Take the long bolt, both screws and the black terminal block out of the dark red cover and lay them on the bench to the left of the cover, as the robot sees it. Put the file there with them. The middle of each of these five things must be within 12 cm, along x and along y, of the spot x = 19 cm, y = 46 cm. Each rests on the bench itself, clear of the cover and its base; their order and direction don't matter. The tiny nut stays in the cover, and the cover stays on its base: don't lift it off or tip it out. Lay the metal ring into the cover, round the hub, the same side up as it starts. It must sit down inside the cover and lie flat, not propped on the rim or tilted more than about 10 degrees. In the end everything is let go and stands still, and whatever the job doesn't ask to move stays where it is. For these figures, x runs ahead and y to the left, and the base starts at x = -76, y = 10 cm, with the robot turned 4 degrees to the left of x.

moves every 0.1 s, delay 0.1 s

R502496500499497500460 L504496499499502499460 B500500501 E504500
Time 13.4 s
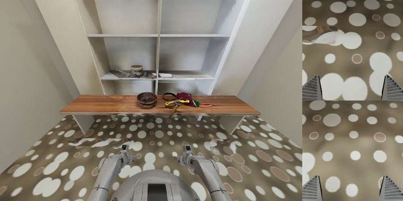C534 R567711347503586551600499496119e556610229 L456713352504586551600496500119e442610232 E500533

R504492500498493500460 L509492498498505497460
R505489501498491500460 L512490498498506496460
R506489501499491500460 L511489498498506496460
R504491501499494500464 L509492498499505497469
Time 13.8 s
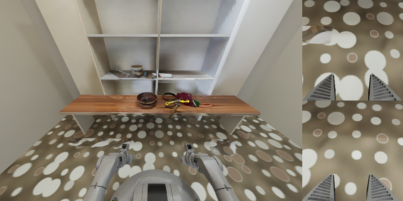C534 R569709347498587549600499505054e561611230 L460710351510587549600492494055e439610233 E500533

R504492500498495499488 L508492499499505498492
R502490500498494500500 L511491497498505497500
R504489501498493500500 L511489498498506497500
R505489501498493500500 L511489498498506497500
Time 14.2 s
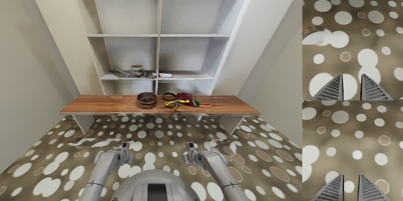C534 R571705347495588547599499513029e568611231 L463707350516587546598488487035e435609234 E500533

R504491501499495500500 L508492499499504498500
R504491501499495499500 L509492499499505498500
R502491500498494500500 L512491497499506497500
R504489501498494500500 L510489498499506497500
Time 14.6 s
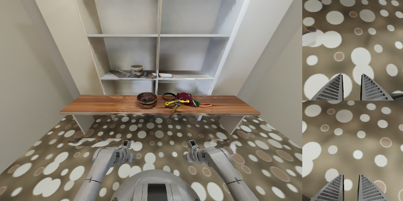C534 R572702347492589545598499521029e575610233 L467704349523587543597485480035e431608236 E500533

R506488501498494499500 L511489497498506497500
R503491500498496500500 L508492498499505498500
R504491500499496500500 L508492499499505499500
R503490500498495500500 L511491498499505498500
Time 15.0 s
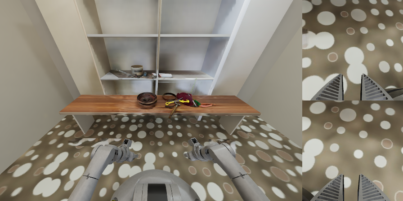C534 R575697347489590542596499528029e583609236 L471700348529587540594481473035e427607239 E500533

R504490500498495499500 L512489498499506498500
R505489501498495499500 L511489497499506498500
R503492500499496500500 L508491499499505499500
R504491501499496499500 L508491498499505499500
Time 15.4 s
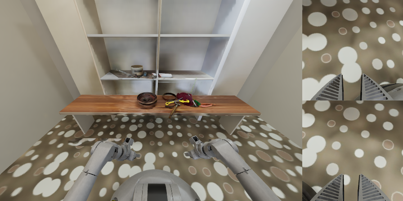C534 R577694347487591539594499534029e588608238 L475696347533587537592479466035e424606242 E500533

R503490500498495499500 L510490498499505498500
R505488500498494500500 L511489498500506498500
R506488501498495500500 L511489497500506499500
R504491501499496499500 L508492498499505499500
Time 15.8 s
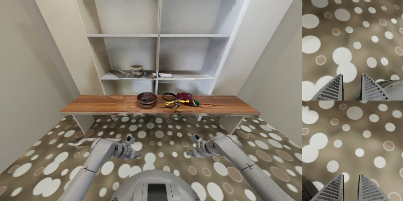C534 R579690347485592536591499541029e594605241 L480692346538586533588477459035e421604246 E500533

R503491500499496499500 L508492498499505499500e488493511
R503491499498495499500 L509491498499505499500
R505489500498495499500 L506490498500506500500
R506488501498495499500 L509489498500506500500
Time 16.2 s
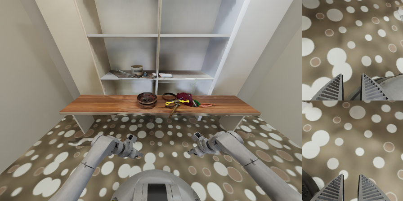C534 R580687347484593533589498546029e599603243 L483689345541586530585475454035e418602249 E500533

R505492500499496499500 L508492498500504500500
R505491500499497499500 L509491498499505500500
R503490499498496500500e517488509 L511490496499506499500e491492513
R504489500498495499500e519486511 L510488499500506499500
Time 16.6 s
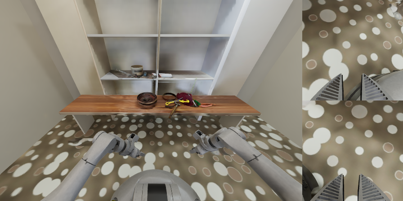C534 R582683347483594531586499551029e604600245 L488686344544586526581475448035e416600253 E500533

R511488503499495498500 L507490500501506501500
R506491502499497499500 L507491499500504500500
R504491502499496499500 L506491499500504501500
R503491500499495499500 L506491499500505502500
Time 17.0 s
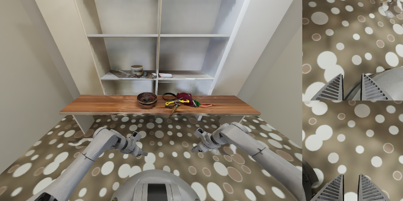C534 R584679347483595527583499556029e611595249 L493681343546586522577474441035e412596258 E500533

R506488502499496499500 L505490501501506501500
R504488501499495499500 L505489502501506501500
R503491502499496499500 L507490501500505500500
R503491502499496500500 L507490500500504501500
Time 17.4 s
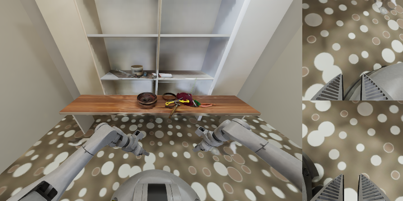C534 R587676346483596525580498560029e614591251 L496678342547586519572475436035e409592264 E500533

R503489502499496500500 L506491500501505502500
R506489501499496499500 L505490501501506502500
R505489501499495499500e514482509 L508489500500506501500
R503491502499496499500e512484508 L505491502501504501500
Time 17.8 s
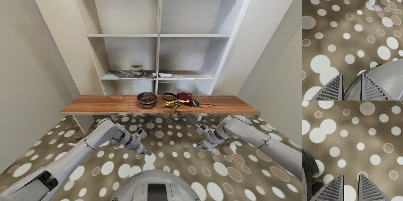C534 R588673346483596521576499565029e618587254 L500674341548587516567476430035e407588270 E500533

R508488506500497498500 L504491502501504502500
R506488504500496499500 L507491498500505502500e496484519
R505488502499495499500 L506488502501505502500
R505489501499495499500 L506488505502505502500
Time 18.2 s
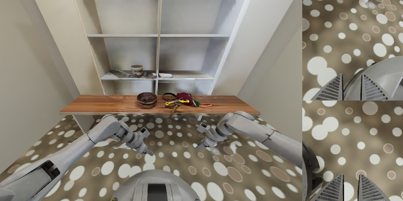C534 R590669346483597519573499569029e622582256 L504671339547587513563477426035e406583277 E500533

R506490504500497499500 L506491502501504502500
R506490503500497498500 L506490501501504502500
R506490502499496498500 L506490501501505502500
R506488503500495498500 L507489501501506502500
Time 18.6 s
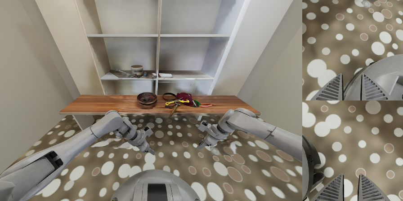C534 R592665346484597516569500573029e624577258 L508667339546588510557479421035e407578284 E500533

R507487504500495498500 L508488502501506503500
R505490502500496499500 L505490503501504502500
R505489504500497499500 L504489505502504502500
R506489503499496499500 L507490500501505503500e504482519
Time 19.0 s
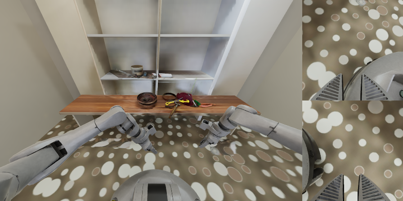C534 R594661346485598514565499576029e626573260 L511664338544589507552481416035e409572291 E500533

R506488503500495498500 L509488501501505503500
R508487505500496498500 L509486507502505502500
R505491502500497499500 L508489503502504502500
R505490504500497499500 L508489501501504502500
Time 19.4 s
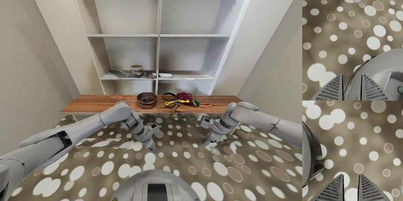C534 R596658346486598512561499579029e628571261 L514660337541591506547484413035e411567297 E500533

R506489502499496498500 L509490500501505503500e510479520
R507488503500495498500 L510488501501506503500
R507487504500496498500 L512484507502506503500
R505491502500497498500 L509489502501505502500
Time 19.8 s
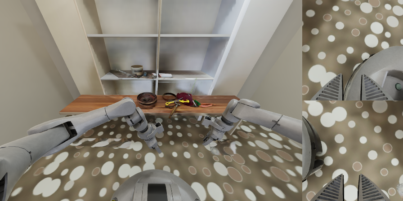C534 R598654346487599510557499582029e629568262 L518657336538592503541486410035e415560304 E500533

R504490503500496499500e504488504 L508489503502504502500
R505490501499495499500e505487504 L508490499501505503500e514478517
R506484505500496499500 L510488499501506504500e518474519
R508486505500496498500 L513484506503505503500
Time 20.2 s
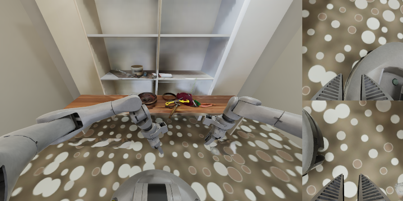C534 R600650346488599508552500586029e630564264 L521653334533594501534489407035e421553310 E500533

R506491503500497498500 L511488504502504502500
R505491502500497498500 L508491499501505503500e517478513
R506490501500496498500 L509490498500506504500e521473515
R506488501500495499500e504487502 L514484504502505503500
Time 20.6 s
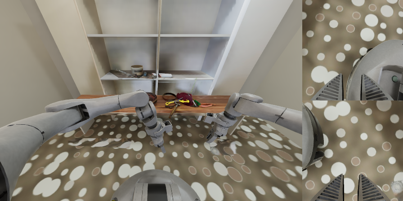C534 R602647346490599507549499587029e631562265 L524651334530595500529491405035e427546315 E500533

R506489501499495498500e504487503 L514485501502505504500
R504487506501497499500 L508492498501505504500e520475509
R504486507501497499500 L508490501501505503500e521472508
R505489502500496498500 L512486502501505503500
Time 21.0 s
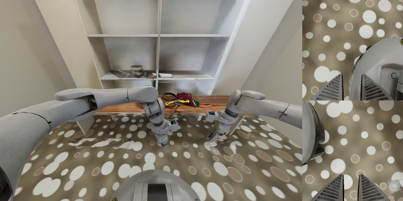C534 R604644346492600505544499590029e632558265 L528647333524597500522494403035e436537319 E500533

R506489501500496498500 L514486500501506504500
R506489501500496498500 L511489497501506505500
R505492501499496499500 L508492498501505504500e524471503
R504491501499496499500e503488503 L508490498500505504500e526468501
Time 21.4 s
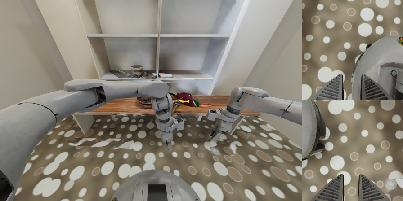C534 R607640346494600504539499592029e632556266 L532643332519598499515496401035e446529321 E500533

R505486504501497499500 L513485502501505503500
R505482507502496498500 L514486501502506504500
R505487501500496498500 L510489500502506506500e534472495
R503484507501497499500 L507492500501505505500e530470493
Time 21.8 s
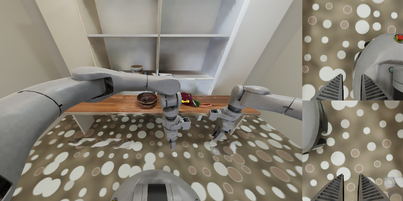C534 R609638345497600502535499594029e633552266 L536639331513599499508498400035e456520320 E500533

R503484507501497500500 L513487501501504503500
R503484505501496499500 L513488501502505504500
R505483506501496499500 L510489500502506506500e536475486
R504481508501496499500 L509489499501506506500e538472482
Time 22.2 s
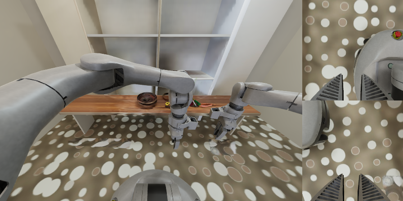C534 R611634344499600500530500596029e634546267 L539636329505600498501498400035e469510317 E500533

R503483509502497499500 L513488503502505503500
R500485511503498500500 L507494503502503501500
R499495503 L502498502e506494496
Le504496497
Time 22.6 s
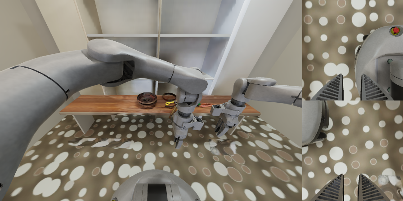C534 R612630347499600502527498596029e634542267 L542633330502600500496500400035e477505313 E500533

L503499499
L502500498
L501500498
L501500498
L501500498
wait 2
B505499500
B510499500
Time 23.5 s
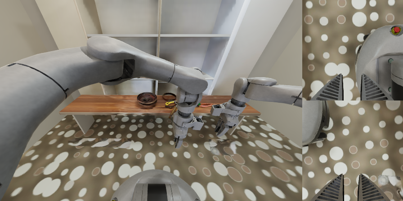C534 R612630347499600502527498596029e634542267 L542633330502600500496500400035e477504313 E500533

B515498500
B519498500
B521497500
B522497500
B522496500
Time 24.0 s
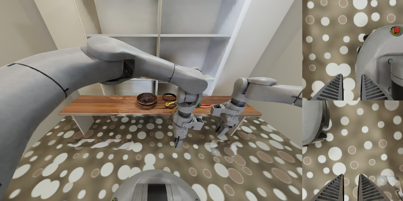C534 R609629349499600502527498596029e632541270 L540632332502600500496500400035e475503314 E500533

B522496500
B522496500
B522496500
B522497500
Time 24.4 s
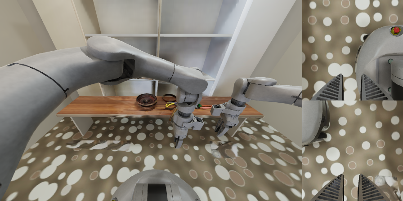C534 R608631346499600502526498596029e631544267 L539635329502600500497500400035e474506311 E500533

B522497500
B522497500
B522496500
B522496500
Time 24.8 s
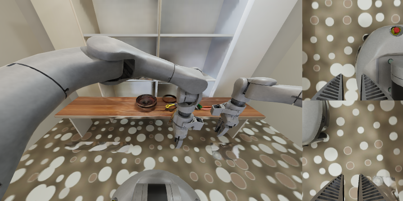C533 R610630351499600502525498597029e634542272 L541633333502600500498500400035e476504313 E500533

B522496500
B522496500
B523496500
B523496500
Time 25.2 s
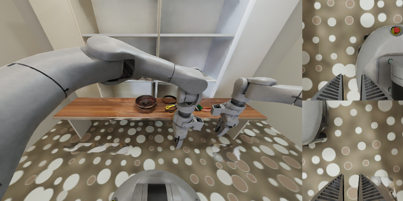C533 R609622344499600502529498596029e630535265 L540626329502600500494500400035e474497312 E500533

B523496500
B522497500
B522497500
B522497500
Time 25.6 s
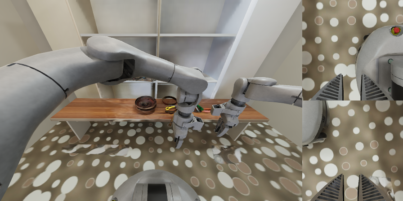C534 R609628348499600502526498597029e632541268 L540632330502600500497500400035e475503312 E500533

B522496500
B522496500
B522496500
B522496500
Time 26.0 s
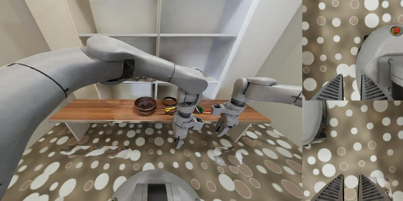C533 R609628349499600502526498596029e632541269 L540631332502600500497500400035e475502313 E500533

B522496500
B523496500
B523496500
B523497500
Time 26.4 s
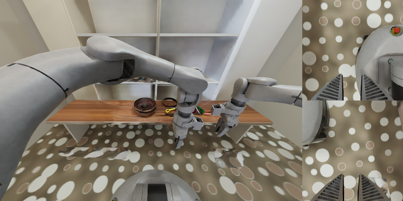C533 R611634349499600502526498596029e634547270 L542637332502600500497500400035e477508314 E500533

B523497500
B522497500
B522496500
B522496500
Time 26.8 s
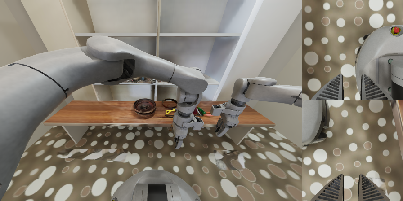C533 R610628349499600502526498596029e632541270 L540632332502600500497500400035e475503314 E500533

B522496500
B522496500
B522496500
B522496500
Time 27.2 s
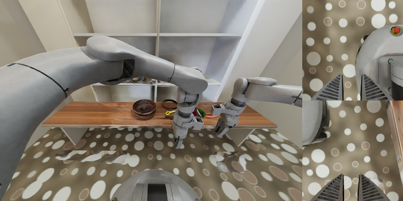C533 R609629348499600502527498596029e631541269 L540632331502600500496500400035e474503313 E500533

B522497500
B522497500
B523497500
B523496500
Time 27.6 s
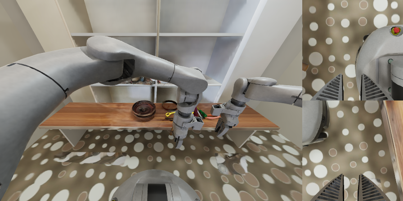C534 R609629348499600502527498596029e631542268 L539633331502600500496500400035e474504314 E500533

B523496500
B522496500
B522496500
B522496500
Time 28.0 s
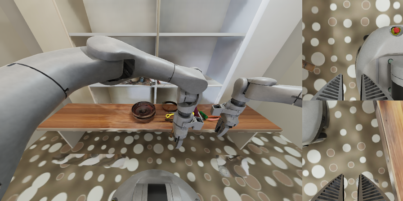C533 R610628347499600502527498596029e632541267 L540632330502600500496500400035e475503312 E500533

B522496500
B522497500
B522497500
B522497500
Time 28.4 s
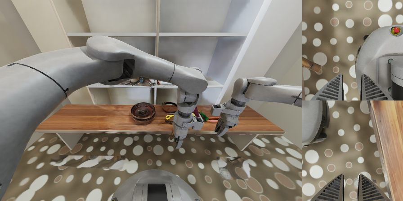C534 R609631346499600502526498597029e632543267 L539634329502600500497500400035e474505311 E500533

B522496500
B523496500
B523496500
B523496500
